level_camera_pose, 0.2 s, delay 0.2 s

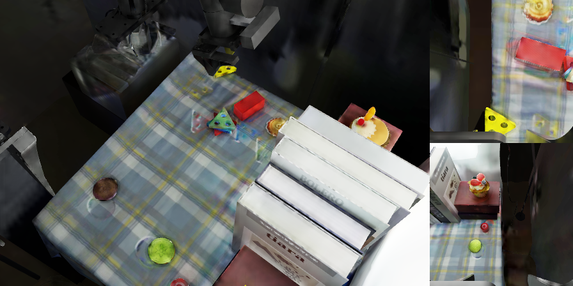R -229 446 166, 61 65 -45, -60 1 -80, 73. L 9 644 581, 27 95 -17, -57 1 -82, 65. Camera 678, 0 86 51, 100 0 0
R443612291561565455440501420073 L502661395527595483443501418065

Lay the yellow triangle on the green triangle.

L502666395527595482443501418065
